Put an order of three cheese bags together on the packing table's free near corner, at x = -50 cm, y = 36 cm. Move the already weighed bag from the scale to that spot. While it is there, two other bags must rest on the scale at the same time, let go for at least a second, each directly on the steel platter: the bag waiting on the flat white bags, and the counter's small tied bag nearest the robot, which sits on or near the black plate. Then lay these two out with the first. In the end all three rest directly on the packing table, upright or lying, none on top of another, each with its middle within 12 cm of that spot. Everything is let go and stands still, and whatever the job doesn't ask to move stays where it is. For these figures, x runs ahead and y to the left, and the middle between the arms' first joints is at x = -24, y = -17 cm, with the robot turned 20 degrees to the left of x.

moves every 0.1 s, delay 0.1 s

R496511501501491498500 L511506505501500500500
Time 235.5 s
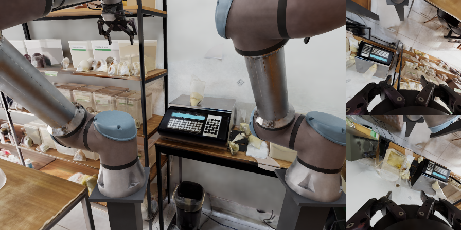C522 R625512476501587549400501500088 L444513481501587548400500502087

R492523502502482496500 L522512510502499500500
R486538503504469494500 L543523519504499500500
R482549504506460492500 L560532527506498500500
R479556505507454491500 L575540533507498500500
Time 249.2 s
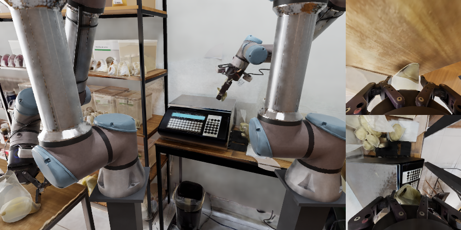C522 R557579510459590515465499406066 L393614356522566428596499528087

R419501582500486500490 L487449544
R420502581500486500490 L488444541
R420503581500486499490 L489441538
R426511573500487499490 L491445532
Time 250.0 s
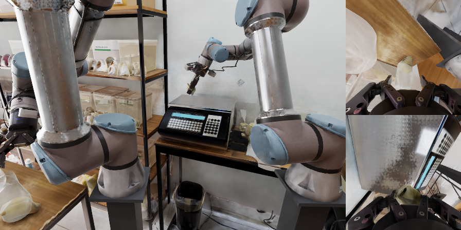C522 R521583545457590506486500401066 L388591373522566428596499528087

R482518513 L499493504
R490511507 L499496502
R495505504 L499497501
R497503502 L499498501
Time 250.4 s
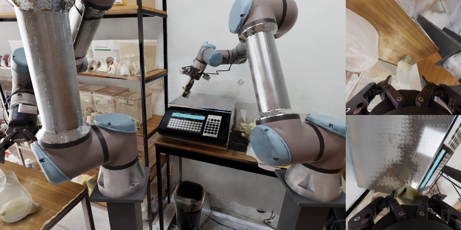C522 R515588549456590505488500401066 L388589374522566428596499528087

hold
hold
hold
hold
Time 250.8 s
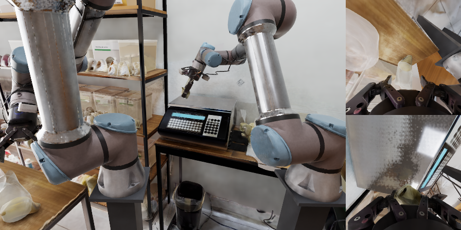C522 R515589550457590505488500401066 L387588374522567429596500528087

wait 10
R500509500
R500518500
R500522500
R500526500
R500525500
R500524500
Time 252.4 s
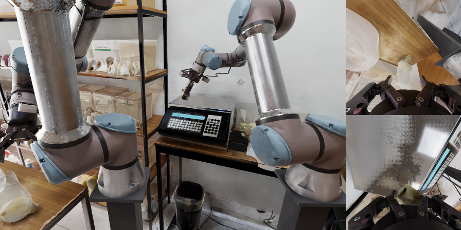C522 R515592549457590505488500401066 L387589374522567429596500528087

R500518500
R500513500
R500508500500500500522
R500506500500500500522
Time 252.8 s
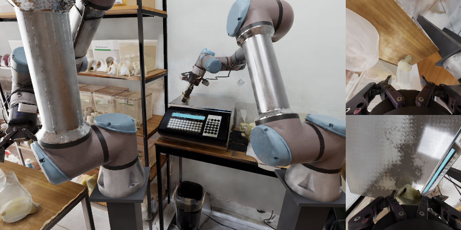C522 R515596549457590505488500401066 L387589374522567429596500528087

R500504500500500500522
R500502500500500500522
R500502500500500500519
R500499500500500500505
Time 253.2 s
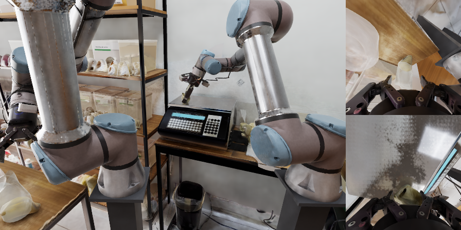C522 R515598549457590505488500401085 L387589374522567429596500528087

hold
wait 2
R505487499
R511476499
R521457497
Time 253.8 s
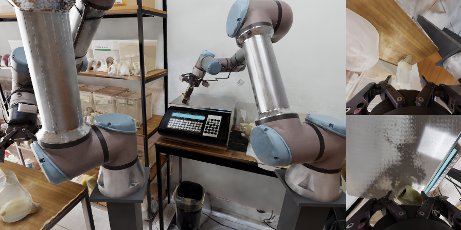C522 R515598549457590505488500401087 L387589374522567429596499528087

R529441496
R540435488501504499500
R548433482501509499500
R557443470502521497500
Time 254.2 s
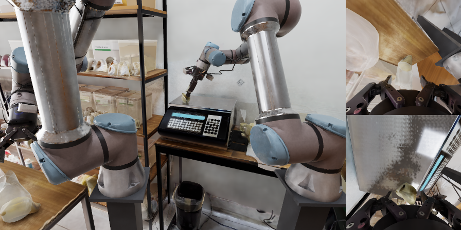C522 R522586548457590505487500401087 L387589374522567429596499528087

R564455461502533495500
R569467452503542493500
R573477446503548492500
R576483442503551491500
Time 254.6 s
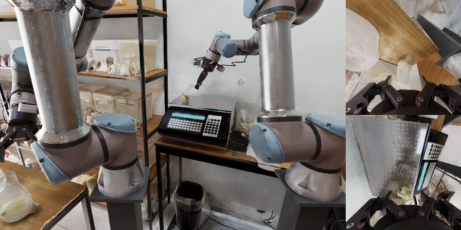C522 R536574540463591516465502406087 L387589374522567429596499528087

R578486439504553491500
R579487438504554491500
R579488437504554491500
R579489437504554492500
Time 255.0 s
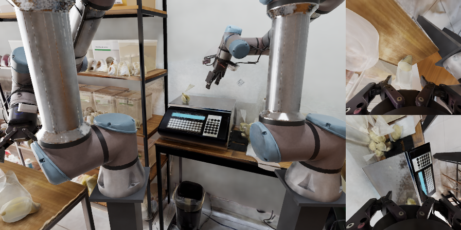C522 R555570526480593531429508430087 L387589374522567429596499528087

R579490437504554492500
R576496440504554491500
R573502443504554491500
R569519447504546492500
